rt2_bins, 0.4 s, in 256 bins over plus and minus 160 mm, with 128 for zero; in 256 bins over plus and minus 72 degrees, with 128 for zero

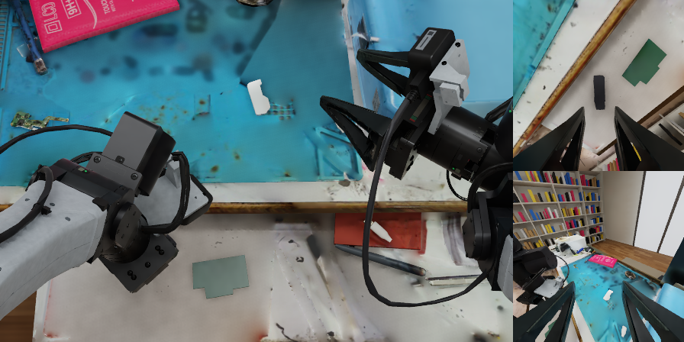R 330 -108 206, 57 81 -11, 81 -58 -9, 64. L 218 113 0, 8 -10 -99, -75 -66 1, 42. Camera -3 13 858, 35 -4 -94, -2 -100 3

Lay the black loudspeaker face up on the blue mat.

0 128 128 128 128 128 128 91 128 127 122 128 128 128 146
